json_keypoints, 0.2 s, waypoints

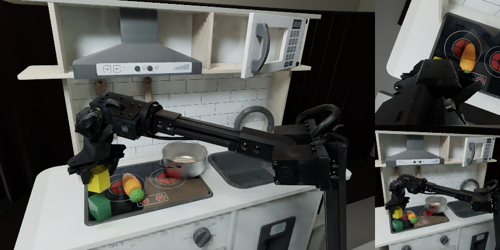R 312 276 101, 41 13 -90, 29 -96 0, 38. Camera -104 287 356, 84 -39 -37, -41 -91 3
{"arm": {"points": [262.2, 260.4, 209.4, 303.7, 303.4, 101.4, 320.3, 248.0, 101.2]}}

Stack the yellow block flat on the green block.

{"arm": {"points": [261.6, 263.2, 210.7, 307.8, 287.6, 102.2, 313.7, 268.5, 102.3]}}
